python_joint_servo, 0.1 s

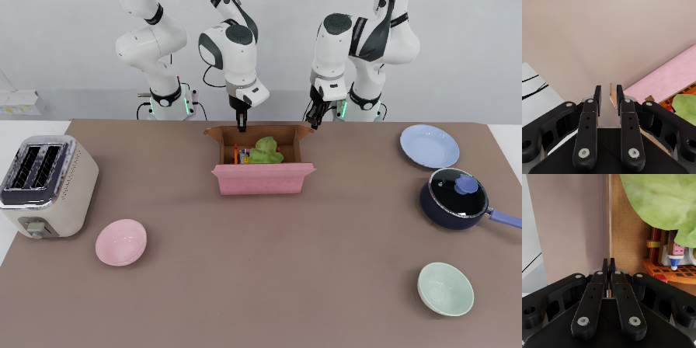R joints 35 -15 12 -145 4 130 -47, 288 -84 91, -1 -1 -100, 100 3 -1, 4. L joints -10 -33 -33 -150 -19 121 -81, 292 159 123, 1 0 -100, 83 -56 1, 22. Camera 1052 -32 900, -58 1 -81, 0 100 2
right.servo_j([0.602, -0.259, 0.211, -2.525, 0.074, 2.264, -0.812])
right.gripper.move(0.004)
left.servo_j([-0.182, -0.568, -0.567, -2.619, -0.335, 2.111, -1.415])
left.gripper.move(0.022)

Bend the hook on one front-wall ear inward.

right.gripper.move(0.000)
left.servo_j([-0.181, -0.554, -0.566, -2.611, -0.335, 2.110, -1.411])
